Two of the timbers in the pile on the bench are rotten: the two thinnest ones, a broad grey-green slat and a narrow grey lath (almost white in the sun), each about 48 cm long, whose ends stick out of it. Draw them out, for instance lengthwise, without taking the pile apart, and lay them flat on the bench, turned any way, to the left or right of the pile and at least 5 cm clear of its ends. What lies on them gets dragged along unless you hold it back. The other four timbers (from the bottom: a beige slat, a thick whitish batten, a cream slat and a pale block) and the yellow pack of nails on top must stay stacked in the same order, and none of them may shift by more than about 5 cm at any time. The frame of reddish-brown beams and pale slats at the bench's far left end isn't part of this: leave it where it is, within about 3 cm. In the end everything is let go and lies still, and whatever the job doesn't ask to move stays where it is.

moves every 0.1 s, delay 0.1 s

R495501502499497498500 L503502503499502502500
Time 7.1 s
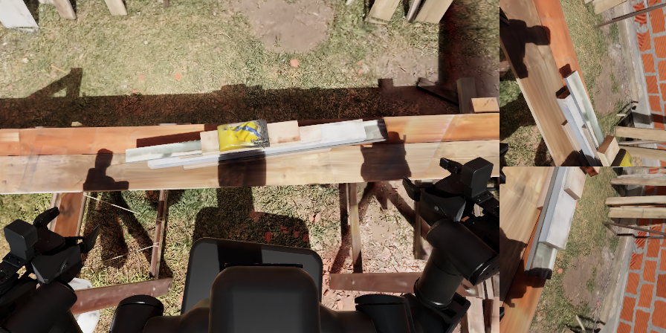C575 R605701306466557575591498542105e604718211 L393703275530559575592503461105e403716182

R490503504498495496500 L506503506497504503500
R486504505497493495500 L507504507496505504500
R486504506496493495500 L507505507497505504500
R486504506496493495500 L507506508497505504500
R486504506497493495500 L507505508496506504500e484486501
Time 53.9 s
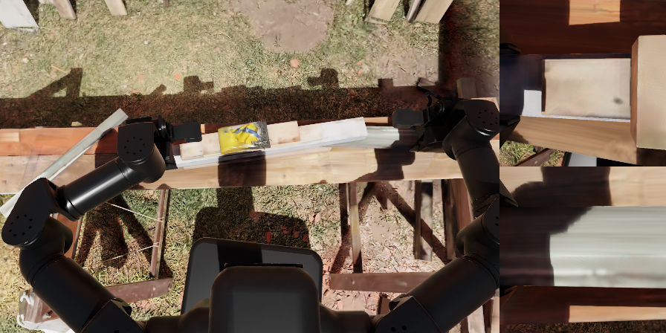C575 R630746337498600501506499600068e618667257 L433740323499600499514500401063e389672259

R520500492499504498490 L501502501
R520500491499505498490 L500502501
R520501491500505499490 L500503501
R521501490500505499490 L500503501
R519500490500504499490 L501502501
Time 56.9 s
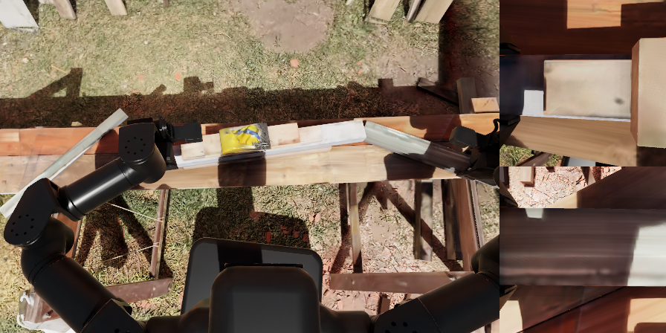C575 R667747316500600501542500591068e624668246 L433742323500600500514500401063e389673259

R501504499501516501490 L500506498
R499503500501510501490 L500506498
R497503501500508501490 L500506498
R498504501500512501490 L500506498
R497504502501511501490 L500506498
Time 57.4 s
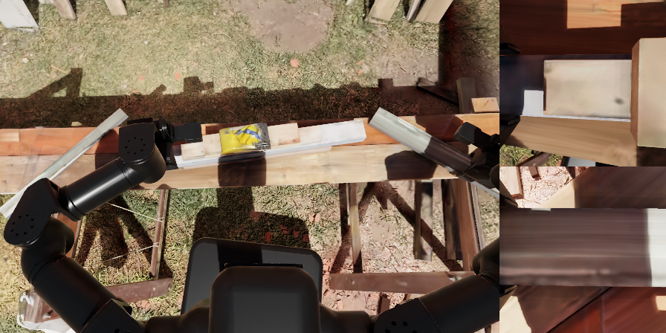C575 R669749314499600501563500578068e625668245 L433742323500600500514500401063e389673259

R495505503501505501490 L500506498
R496504503 L500506498
R497504503500501501490 L500506498
R497504503 L500506498
R497504502500501500490 L500506498
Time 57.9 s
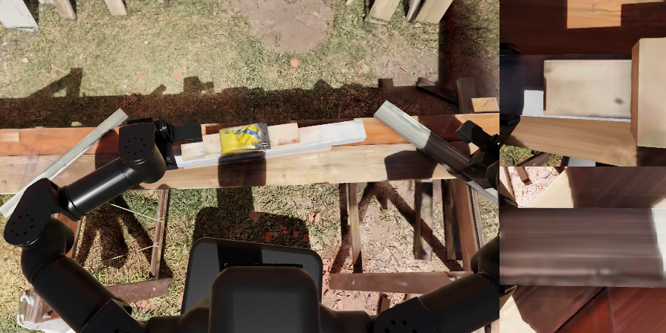C575 R669750314499600502567500574068e624669246 L433742323500600500514500401063e389673259

R497504502 L500506498
R496504502 L500506498
R497504502500501501490 L500506498
R497504502 L500506498
R497503502 L500506498
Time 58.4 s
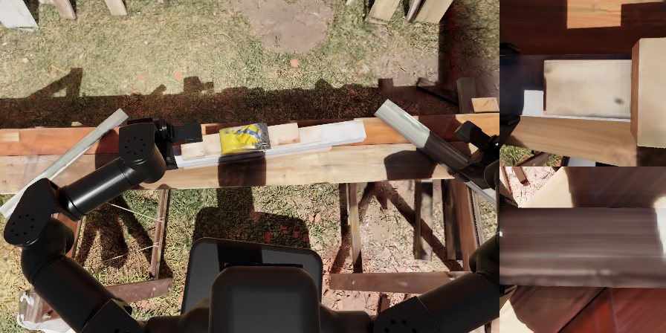C575 R669752314498600502569500572068e624669247 L433742323500600500514500401063e389673259

R497503502 L500506498
R497504503500501500490 L500506498
R497504503 L500506498
R497503502 L500506498
R497503502500501500490 L500506498
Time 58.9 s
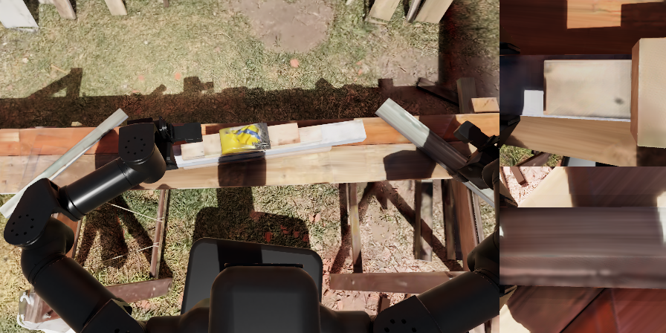C575 R669753314499600502570500571068e623670247 L433742323500600500514500401063e389673259

R497503502 L500506498
R496502503 L500506498
R496502503 L500506498
R496501503 L500506498
R496501503 L500506498
R497501502 L500506498
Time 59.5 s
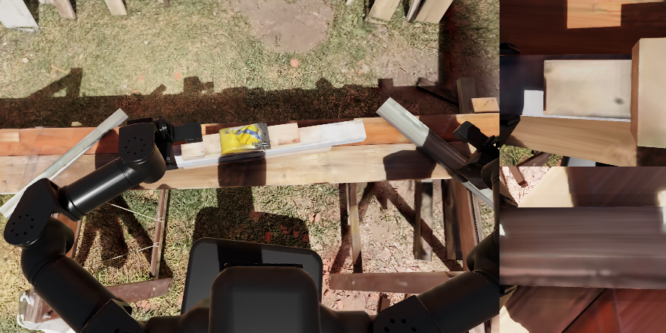C575 R669754314499600501571500570068e623670247 L433742323500600500514500401063e389673259

R498500502 L500506498
L500506498
L500506498
L500506498
L500506498
L500506498
L500506498
L500506498
R500499500501500500537 L500503498499500500540
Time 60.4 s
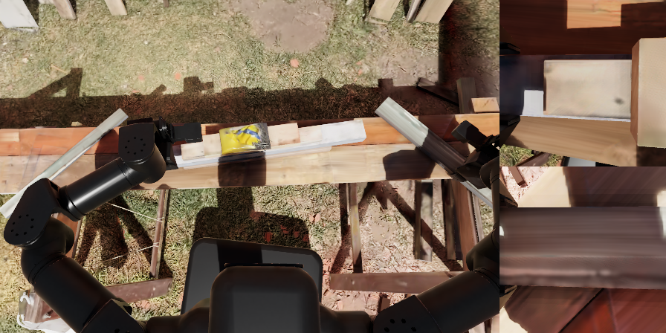C575 R668754315499600501571500571068e623670247 L433742323500600500514500401063e389673259

R500499500501500500537 L500500498499500500540
R501493498500500500532 L500494498499500500537
R501488498500500500513 L500489497500501500519
R501486498 L501487497500501500505
R501486498 L502487496
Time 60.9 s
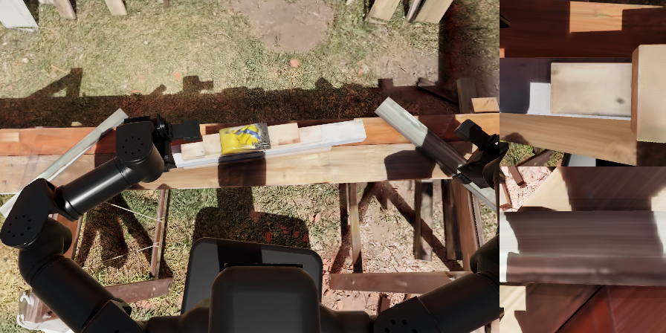C575 R668750314498600502571500571105e625668245 L432737323500600500514500401104e389671259

R500487498 L502489497
R500486498 L501490496
R500486497 L501489494
R501485496 L501488494
R501485496 L502488494
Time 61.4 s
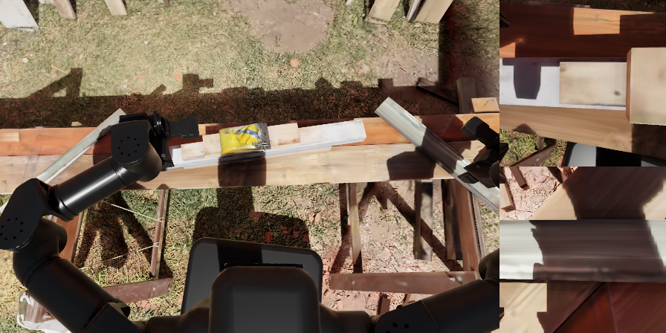C575 R668742313498600502571500571105e627665242 L433729322500600500514500401104e388668258

R500486496 L502489494
R500492498 L501495496
R500498499 L501500497e499494500
L501502497e500495500
L501502498
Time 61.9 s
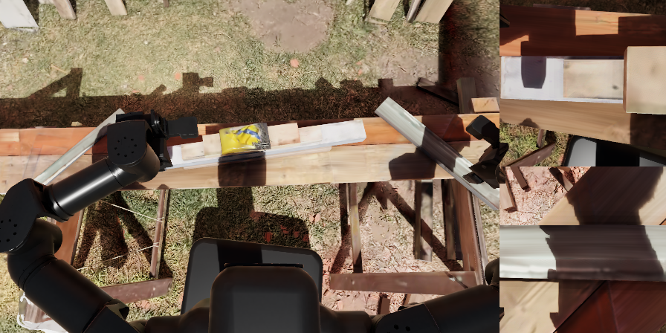C575 R668739313498600502571500571105e628663240 L433727321500600501514501401104e387666258

L501503498
L501503497
L501502498
L501502498
hold
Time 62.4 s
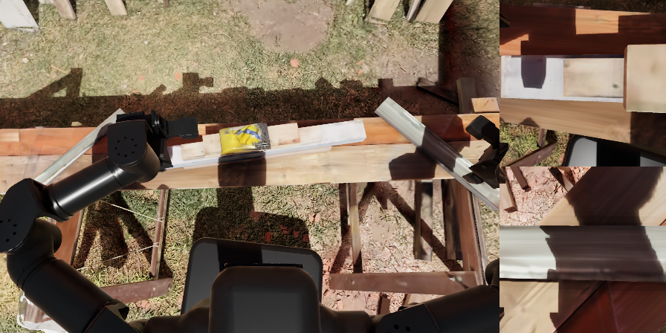C575 R668739312498600503571499571105e628663240 L433727321500600500514500401104e387665258

hold
hold
hold
hold
hold
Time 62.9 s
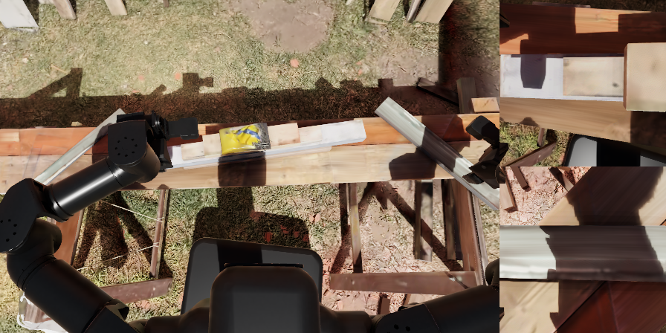C575 R668739312498600502571499571105e628663240 L433727320500600500514500401104e387665258

hold
hold
hold
hold
hold
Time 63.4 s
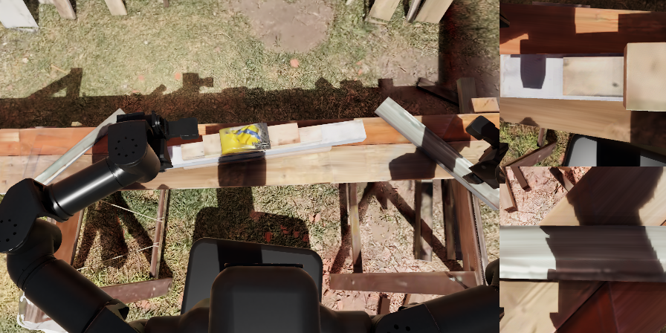C575 R668739312498600502571499571105e628663240 L433727320500600500514500401104e387665258

hold
hold
hold
hold
hold
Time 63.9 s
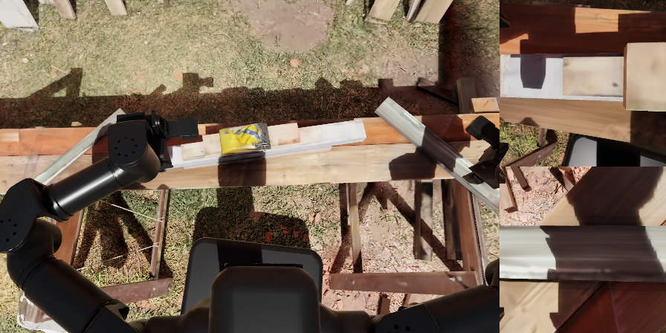C575 R668739312498600502571499571105e628663240 L433727320500600500514500401104e387665258

done
